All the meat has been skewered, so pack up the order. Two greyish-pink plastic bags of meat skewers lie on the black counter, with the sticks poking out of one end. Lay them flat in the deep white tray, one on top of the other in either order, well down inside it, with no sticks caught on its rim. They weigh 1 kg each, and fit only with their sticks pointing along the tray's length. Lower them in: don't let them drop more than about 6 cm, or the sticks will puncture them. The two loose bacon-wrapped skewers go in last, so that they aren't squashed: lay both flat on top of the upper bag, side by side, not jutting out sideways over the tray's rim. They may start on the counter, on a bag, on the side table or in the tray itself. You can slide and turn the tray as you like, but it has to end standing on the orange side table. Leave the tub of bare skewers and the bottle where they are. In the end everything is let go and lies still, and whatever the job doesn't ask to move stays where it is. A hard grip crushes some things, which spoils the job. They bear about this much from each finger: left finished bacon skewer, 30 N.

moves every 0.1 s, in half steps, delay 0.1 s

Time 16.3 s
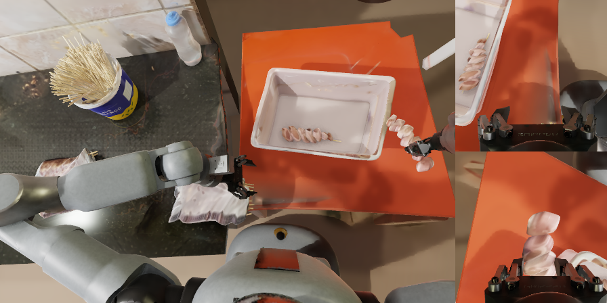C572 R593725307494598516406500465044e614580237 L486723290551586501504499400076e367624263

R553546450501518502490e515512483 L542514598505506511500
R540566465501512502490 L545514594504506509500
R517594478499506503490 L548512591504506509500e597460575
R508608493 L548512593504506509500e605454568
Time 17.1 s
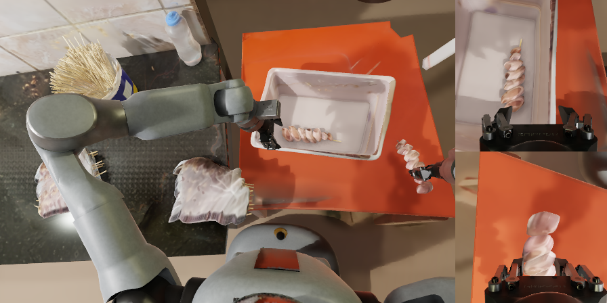C572 R604759297495598517403499476044e625602243 L505728324538592499493502400071e404610294

R500562504 L530506563504504505500e579472520
R502544504 L515502548504502505500
R500524506 L505502524
R500514506 L504502509
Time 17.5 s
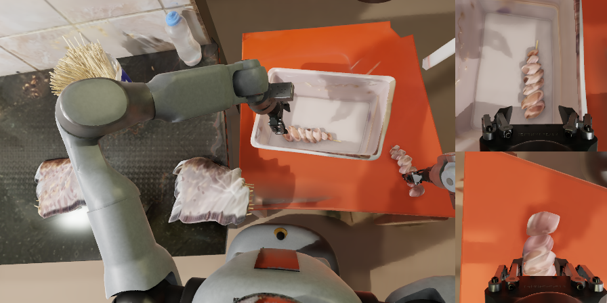C572 R604771296495598517403499476044e626612249 L511729335535594500490503401071e418607298

R499504507500500500522
R499500507500500500522 Le516482498
R499498507502500499516 Le516482498
R500498504
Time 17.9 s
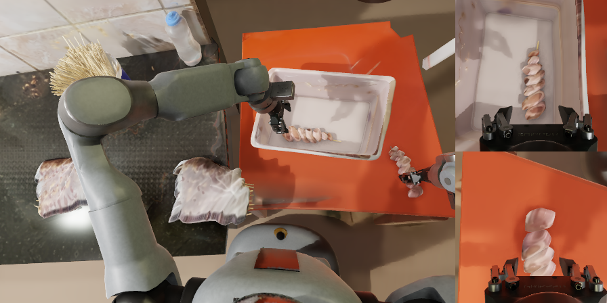C572 R604772297495598517403499476062e626613250 L511729335535594499490503401071e419606298

R497498503
R495498504
R497498503
hold
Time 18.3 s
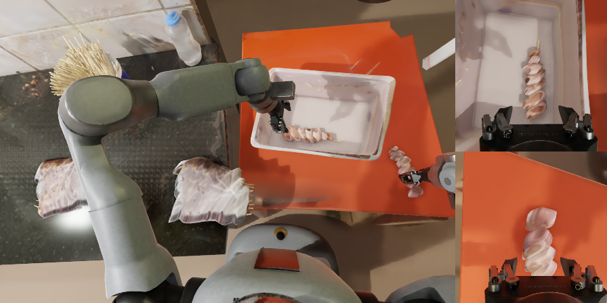C572 R605772297495598517403500476064e626613250 L511729336535594500490503401071e420605298

hold
hold
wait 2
R500492500 L506512500
R500484500 L513524499
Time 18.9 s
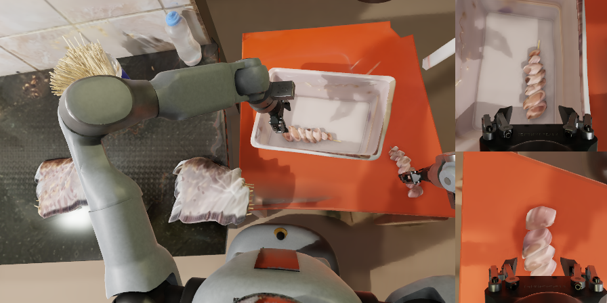C572 R604771298495598517403499476064e626611249 L511730336535594500490504401071e422606299

R501462497 L524550495496500500500
R500444496 L533568497
R487428494499504509519 L540582499494500500500
R476422488500510515519 L545588499492500501500
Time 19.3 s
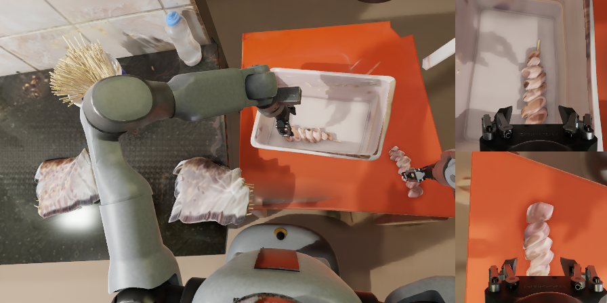C572 R603761297493598517403497477070e626605243 L518743335535594497490500401071e428615302

R461426483502516525512 L541584501494498500500
R443434476499520535500 L536578503e535576512
R438440469498526538500 L526562505e525564507
R434442471499526539500 L522552500497500499500
